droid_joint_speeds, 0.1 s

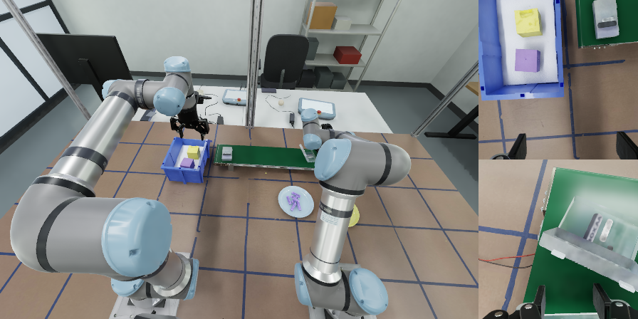R joints 86 -56 88 -130 -116 72, 703 -401 103, 10 -44 -90, -98 -21 0, 49. L joints -88 -88 -88 -91 90 6, 489 254 362, 2 2 -100, -7 -100 -2, 87. Camera -115 29 936, 66 3 -75, 6 -100 2

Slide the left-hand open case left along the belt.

[0.04, 0.00, 0.03, 0.00, 0.07, 0.03, 0.43, 0.00, 0.00, 0.00, 0.00, 0.00, 0.00, 0.00]
